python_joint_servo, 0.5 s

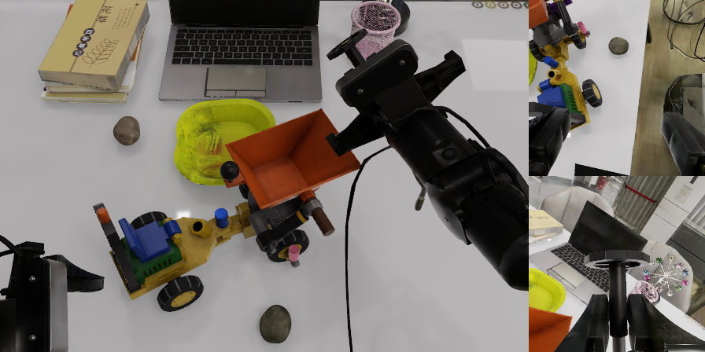R joints 13 86 -61 -19 -13 -6, 456 -162 275, 93 29 -23, 37 -82 45, 13. L joints -12 61 -47 -35 64 86, 183 136 195, 27 -59 -76, -96 -9 -26, 75. Camera 6 -37 726, 56 -1 -83, -1 -100 0
right.servo_j([0.220, 1.495, -1.064, -0.334, -0.223, -0.098])
right.gripper.move(0.013)
left.servo_j([-0.211, 1.061, -0.821, -0.619, 1.125, 1.509])
left.gripper.move(0.075)

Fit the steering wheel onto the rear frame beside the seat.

right.servo_j([0.312, 1.327, -0.847, -0.330, -0.375, -0.186])
right.gripper.move(0.000)
left.servo_j([-0.356, 1.097, -0.816, -0.541, 0.926, 1.563])
